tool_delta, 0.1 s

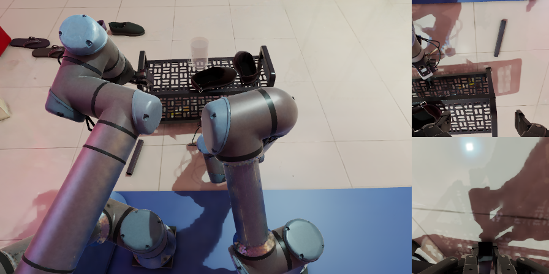R 79 961 689, 25 69 68, -97 23 12, 22. L -224 550 566, 3 88 48, -100 1 4, 88. Camera 985, 0 83 56, 100 0 0

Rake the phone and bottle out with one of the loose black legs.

R504521489494498494478
